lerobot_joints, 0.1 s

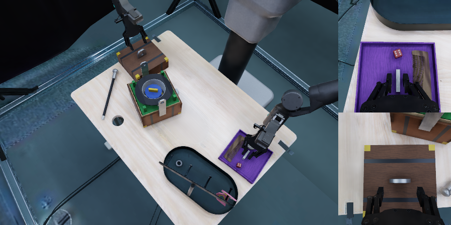R joints 69 76 -93 -96 29 9 56, 352 -286 119, 4 50 -87, 100 -8 0, 61. L joints -35 79 93 -116 -91 -11 42, 344 352 28, 63 10 -77, 14 -99 0, 21. Camera 731 332 879, -30 -33 -90, -74 67 0
{"right_j1.pos": 69.2, "right_j2.pos": 75.8, "right_j3.pos": -93.1, "right_j4.pos": -96.0, "right_j5.pos": 29.2, "right_j6.pos": 8.7, "right_j7.pos": 56.1, "right_grip.pos": 85, "left_j1.pos": -35.1, "left_j2.pos": 79.0, "left_j3.pos": 92.8, "left_j4.pos": -115.7, "left_j5.pos": -90.6, "left_j6.pos": -11.2, "left_j7.pos": 41.6, "left_grip.pos": 29}

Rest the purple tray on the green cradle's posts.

{"right_j1.pos": 69.2, "right_j2.pos": 75.8, "right_j3.pos": -93.1, "right_j4.pos": -96.0, "right_j5.pos": 29.2, "right_j6.pos": 8.7, "right_j7.pos": 56.1, "right_grip.pos": 86, "left_j1.pos": -34.6, "left_j2.pos": 77.9, "left_j3.pos": 93.1, "left_j4.pos": -114.4, "left_j5.pos": -90.4, "left_j6.pos": -11.8, "left_j7.pos": 41.2, "left_grip.pos": 31}
